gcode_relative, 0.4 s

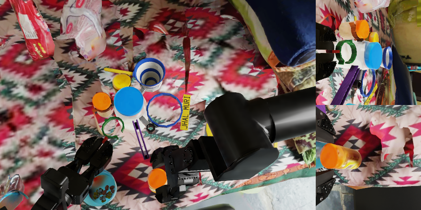R 236 -8 114, 2 40 -92, -100 9 2, 51. L 353 110 126, 70 -61 -38, -66 -75 -1, 6. Camera 158 6 865, 34 -8 -94, -23 -97 0

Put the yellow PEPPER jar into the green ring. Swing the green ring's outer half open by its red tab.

T1 G91 G1 X-0.7 Y0.1 Z8.4 A0.0 B0.0 C0.0 S10.0
T2 G91 G1 X0.8 Y2.9 Z-0.5 A0.1 B0.0 C-2.7 S0.0
